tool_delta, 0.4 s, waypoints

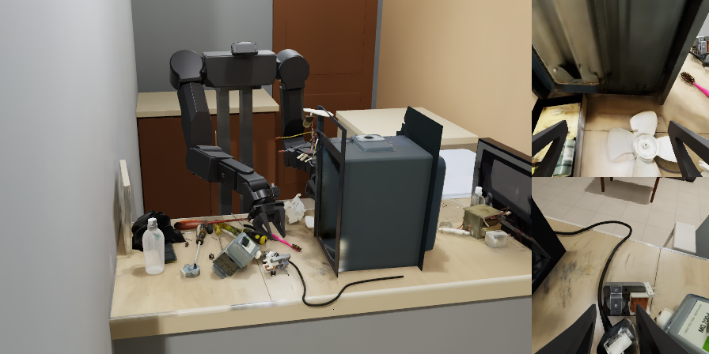R 31 717 1482, 37 58 -73, -88 -3 -47, 38. L 222 724 1780, 20 37 -91, -98 2 -21, 99. Camera 816, 0 34 94, 100 0 0

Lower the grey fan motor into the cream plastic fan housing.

R494492545504503503494 L498501500
